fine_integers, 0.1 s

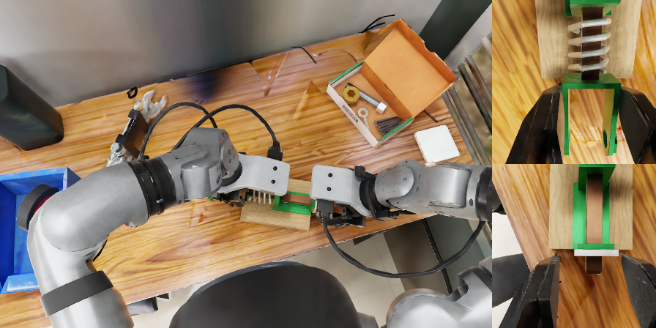R 192 -144 57, 20 47 -86, 92 -40 0, 46. L 251 -23 50, -10 -21 -97, -91 42 0, 38. Camera 87 15 698, 30 -8 -95, -27 -96 0
19246,-14379,5713,-23274,-15171,-6312,4599,25095,-2271,4953,15874,-24685,1853,3800

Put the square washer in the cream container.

19443,-14292,5231,-23310,-15114,-6347,4620,25115,-2267,4960,15867,-24691,1863,0
